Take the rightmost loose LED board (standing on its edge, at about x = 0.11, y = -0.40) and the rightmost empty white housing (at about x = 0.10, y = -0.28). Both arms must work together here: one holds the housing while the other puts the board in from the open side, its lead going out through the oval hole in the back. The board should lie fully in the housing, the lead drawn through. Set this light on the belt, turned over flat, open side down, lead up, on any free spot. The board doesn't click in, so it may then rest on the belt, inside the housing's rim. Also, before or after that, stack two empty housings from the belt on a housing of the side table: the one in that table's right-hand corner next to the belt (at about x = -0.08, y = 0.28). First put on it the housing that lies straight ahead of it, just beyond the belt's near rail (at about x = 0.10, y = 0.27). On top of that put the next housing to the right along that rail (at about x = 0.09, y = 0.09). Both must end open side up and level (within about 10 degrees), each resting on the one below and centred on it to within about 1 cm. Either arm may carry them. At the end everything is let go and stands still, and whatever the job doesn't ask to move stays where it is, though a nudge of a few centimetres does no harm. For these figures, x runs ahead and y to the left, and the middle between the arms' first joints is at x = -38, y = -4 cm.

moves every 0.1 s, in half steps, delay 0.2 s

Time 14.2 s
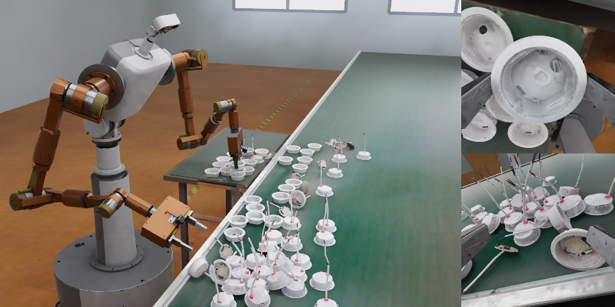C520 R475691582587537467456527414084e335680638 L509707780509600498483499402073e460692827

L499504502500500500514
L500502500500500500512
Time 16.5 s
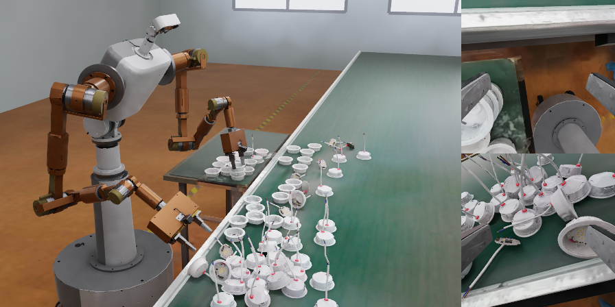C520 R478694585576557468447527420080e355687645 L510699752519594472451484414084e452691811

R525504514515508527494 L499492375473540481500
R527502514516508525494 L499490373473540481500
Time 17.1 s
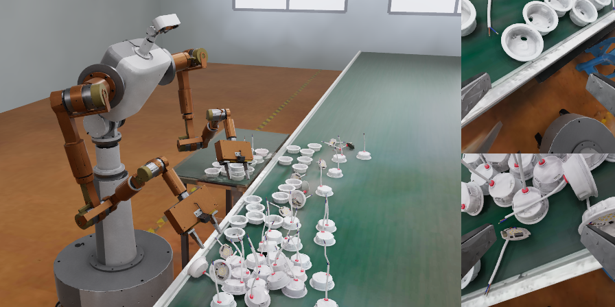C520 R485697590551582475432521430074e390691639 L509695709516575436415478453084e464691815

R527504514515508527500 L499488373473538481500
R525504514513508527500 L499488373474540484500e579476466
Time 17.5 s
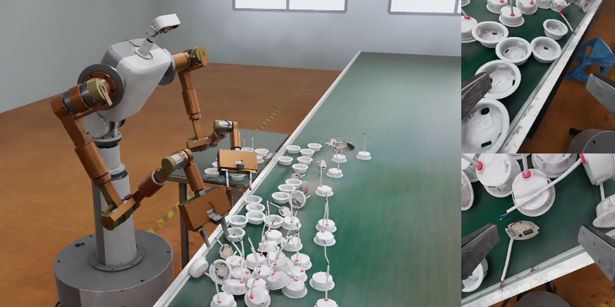C520 R490699593531593482424513436069e411687634 L508693681503558419402485486084e477688810

R520502510513506522500 L500500378478532485500
R520502510512506520500 L496514381483526489500
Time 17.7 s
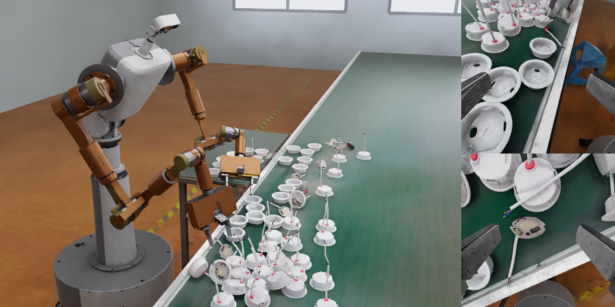C520 R492700595521597487422509439065e419684631 L507692667493550413400491503084e486684805

R516502508509504516500 L495530402491512495500
R512502507506504513500 L488540418
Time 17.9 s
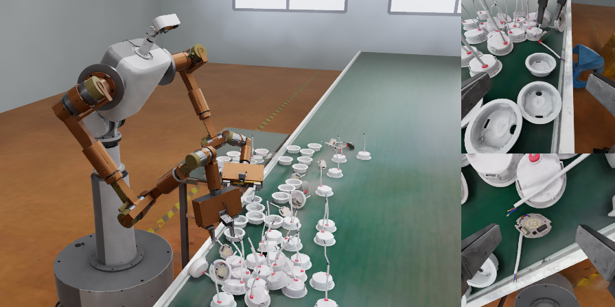C520 R494700596513599491420505441065e426682630 L508693654486544411401498514084e493680798

R509502505505504510495 L485534443
R507500505505502508495e515492478 L492524460
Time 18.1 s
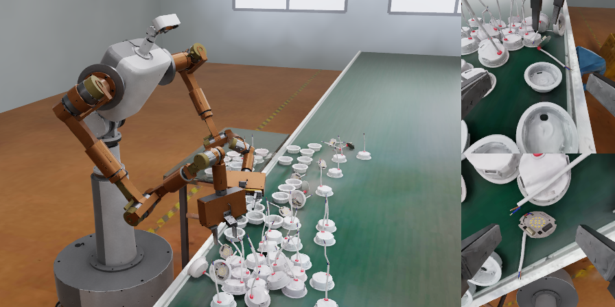C520 R496701597506600495418502443065e431679629 L506699642484542411402500518084e494676789

R504500501e504498478 L497510480e512488485
L498500495e515494501
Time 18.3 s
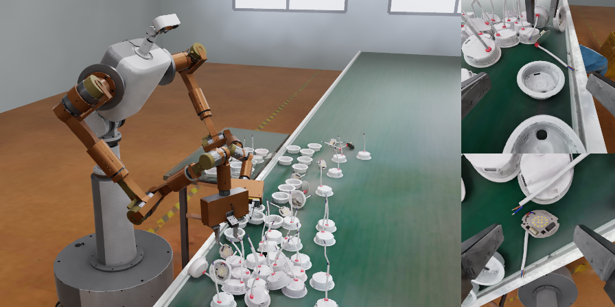C520 R496701598503600496418500443060e432678628 L505701639484542411402500518084e494675785

hold
hold
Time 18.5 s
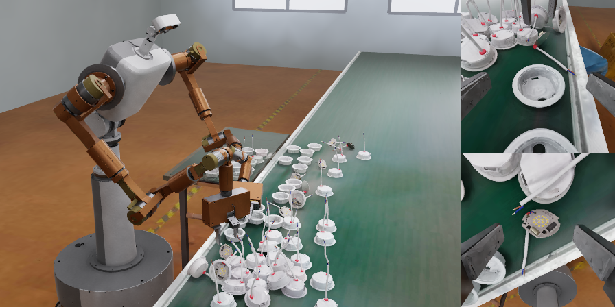C520 R497701598502600497418500443060e433678626 L504701636483541411402499518084e494674783

hold
hold
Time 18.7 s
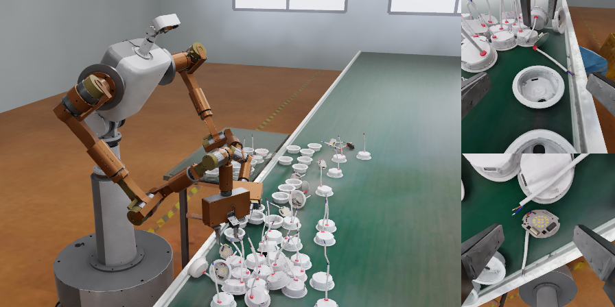C520 R497701597502600497418500443060e433678626 L504701636483541410402499518084e495673783

R497520503 L498516484
R492540505503500503500 L495530468499500497500
R492548505504500506500 L494534466
R496546500 L491534467e504476463
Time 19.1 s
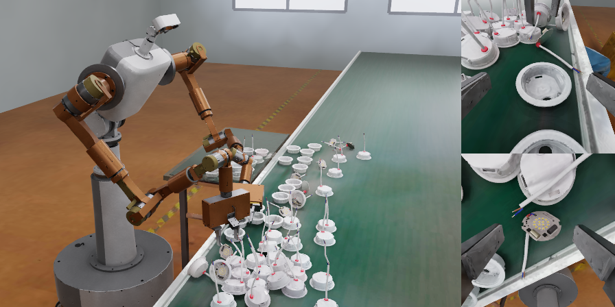C520 R496705598501600498418499443060e431679626 L505706634484542411402500518084e494672781

R499538497e481510488 L494530476e508478473
R502530494e485508484 L499522485
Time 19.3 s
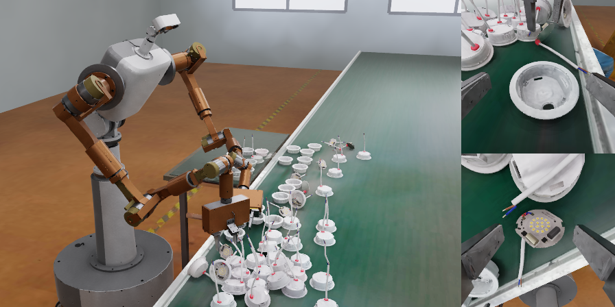C520 R496710598500600498418499443060e429680626 L503709630484541410402500518084e494670777

R501514496500498500486 L500512494500500500485
R498504499502500501486 L498502499500500500485
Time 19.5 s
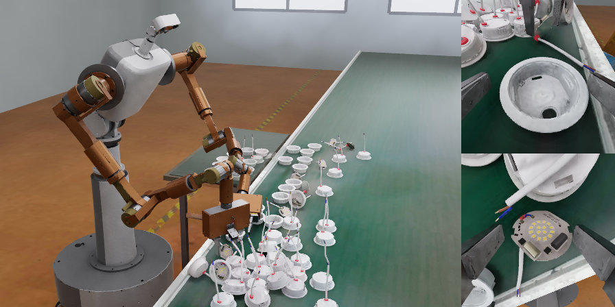C520 R496712598500600499418499443060e428680626 L503711629484541410402501518084e494669775

hold
hold
